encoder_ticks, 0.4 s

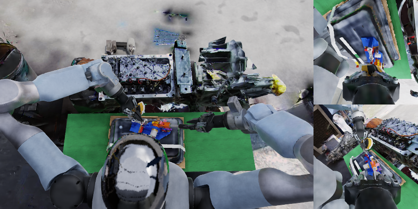R joints -69 -54 5 126 107 8 -52, 287 -161 770, 6 77 -64, 82 -41 -41, 30. L joints 129 44 -84 -101 117 -5 -64, 321 41 689, -42 -59 -69, 89 -42 -19, 6. Camera -28 -38 1726, 38 1 -92, 6 -100 1
1269,1431,2105,3483,3268,2143,1457,30,3520,2549,1096,896,3377,1991,1320,6

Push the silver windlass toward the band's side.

1246,1299,2235,3438,3411,1904,1359,40,3520,2549,1096,896,3377,1991,1320,5
